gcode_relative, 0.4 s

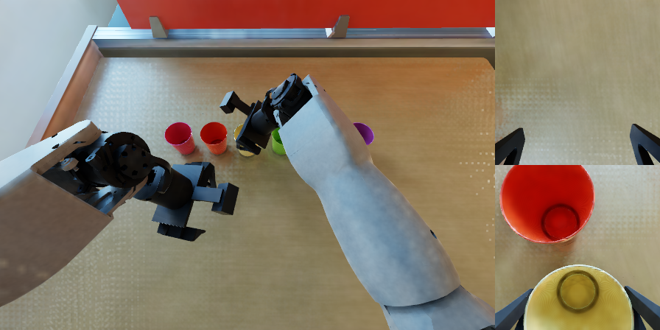R 675 90 80, 16 47 -87, 95 -32 0, 74. L 462 160 149, -6 -33 -94, -99 17 1, 89. Base. Camera 386 68 549, 39 2 -92, 4 -100 -1

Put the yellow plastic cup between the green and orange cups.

T1 G91 G1 X4.3 Y-5.5 Z-8.0 A-0.4 B-0.4 C-0.5 S63.8
T2 G91 G1 X0.0 Y0.0 Z0.0 A0.0 B0.0 C0.0 S90.0
